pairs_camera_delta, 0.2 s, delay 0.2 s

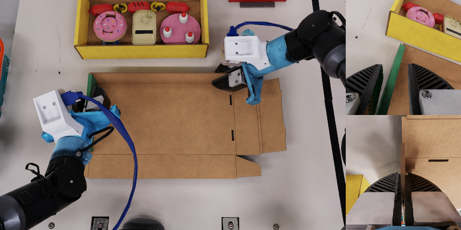R 107 -82 705, -61 24 76, 0 95 -30, 2. L -182 -41 656, -2 -66 75, 93 -29 -23, 32. Camera 834, -1 -27 -96

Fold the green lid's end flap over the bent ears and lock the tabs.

R: position x=+0 y=+2 z=+8 rotation rx=+0.1 ry=-0.1 rz=+0.3 grip=-2 | L: position x=+0 y=+4 z=+20 rotation rx=+0.4 ry=+0.4 rz=-0.3 grip=+1
